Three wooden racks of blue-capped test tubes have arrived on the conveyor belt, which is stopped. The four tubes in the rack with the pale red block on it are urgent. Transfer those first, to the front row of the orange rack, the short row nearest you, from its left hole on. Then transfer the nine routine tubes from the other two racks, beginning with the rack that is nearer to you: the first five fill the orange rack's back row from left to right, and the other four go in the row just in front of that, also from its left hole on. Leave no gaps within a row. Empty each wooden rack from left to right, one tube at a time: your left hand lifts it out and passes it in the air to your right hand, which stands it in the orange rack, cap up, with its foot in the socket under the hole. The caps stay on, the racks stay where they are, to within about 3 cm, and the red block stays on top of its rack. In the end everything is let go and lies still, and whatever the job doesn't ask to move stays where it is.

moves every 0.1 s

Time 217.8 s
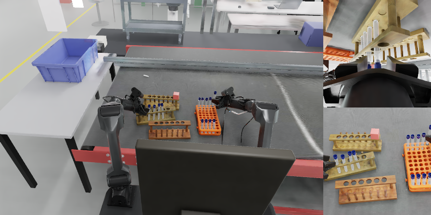C538 R580706528433531568429501429011 L477703501561558553435500576036

R501513497 L507499508
R501513497499499500504 L506498507
R500513497 L506498507
R499513497499499500490 L506497508
R499512497 L506497508
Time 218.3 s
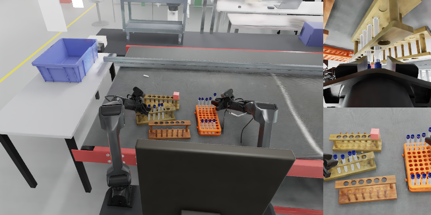C538 R581709528433531568429501430011 L479703503561558553434500576036

R499512497499499500504 L506497508
R500513497 L506498508
R499512497499499500490 L506498507
R499512496 L505497504
R499511496500499501504 L504496502501500500500
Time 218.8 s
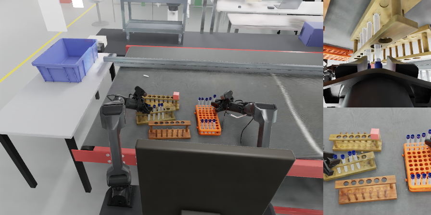C538 R581713528434531568429501430011 L481704504562558553434501575036

R499511496 L504496501
R499511497499499501490 L503496501
R498512497 L503497500
R498511497499498500504 L503497500
R498508497 L503497500
